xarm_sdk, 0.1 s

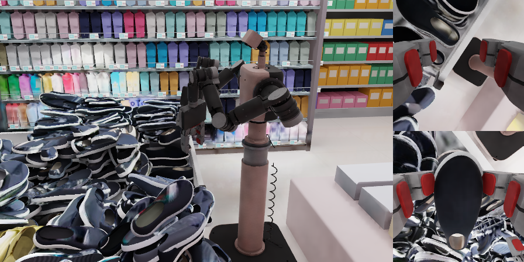R 387 -151 305, 19 12 -97, -68 73 -4, 64. L 371 97 313, -2 -31 -95, -83 -53 19, 84. Camera 525 1774 1015, -10 -93 -34, -99 10 0
right.set_servo_cartesian([387.2, -151.0, 304.9, -177.4, 13.0, -136.5])
right.set_gripper_position(510)
left.set_servo_cartesian([371.3, 96.7, 313.1, 168.9, -14.3, -54.8])
left.set_gripper_position(675)

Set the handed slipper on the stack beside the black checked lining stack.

right.set_servo_cartesian([388.2, -150.2, 302.9, -178.2, 13.6, -144.7])
right.set_gripper_position(125)
left.set_servo_cartesian([371.7, 96.9, 310.4, 166.9, -12.8, -47.8])
left.set_gripper_position(688)
